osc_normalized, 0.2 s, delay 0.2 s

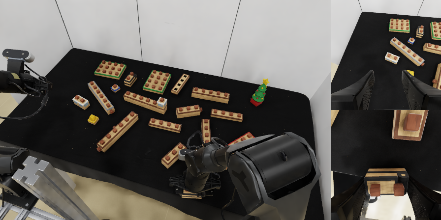R 132 -192 28, 0 1 -100, 27 -96 -1, 63. L 233 353 225, 66 12 -74, 18 -98 0, 48. Camera -133 -193 736, 60 20 -77, 32 -95 0

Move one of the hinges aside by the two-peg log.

[0.001, 0.000, -0.004, -0.004, 0.002, -0.003, -0.50, 0.000, 0.000, 0.000, 0.000, 0.000, 0.000, 0.05]
